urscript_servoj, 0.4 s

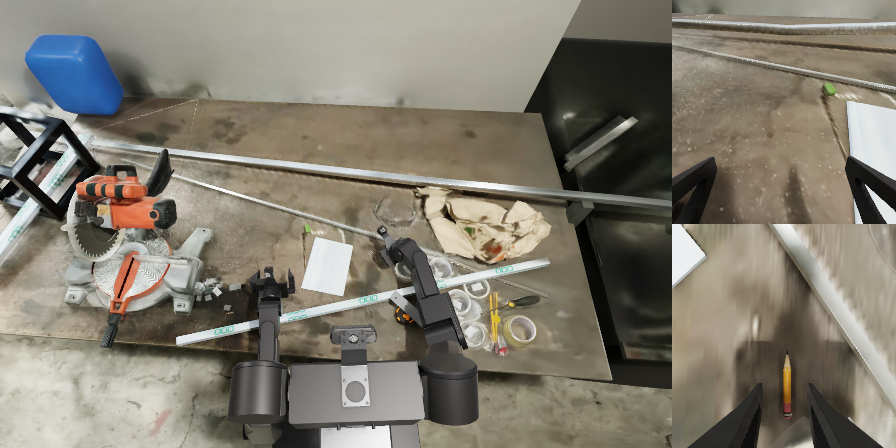R joints -31 14 18 -65 -22 25 67, 542 -165 28, 35 24 -91, 58 -82 0, 34. L joints -3 -6 1 104 6 1 -32, 447 239 106, 93 2 -37, 2 -100 0, 99. Camera -134 36 1385, 52 -1 -86, -3 -100 -1
servoj([-0.5374, 0.2411, 0.3116, -1.1431, -0.3780, 0.4400, 1.1774]) # right
rq_move(168) # right
servoj([-0.0584, -0.1005, 0.0176, 1.8171, 0.0987, 0.0174, -0.5637]) # left
rq_move(2) # left

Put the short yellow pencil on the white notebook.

servoj([-0.5447, 0.2342, 0.3219, -1.1002, -0.3635, 0.4446, 1.1426]) # right
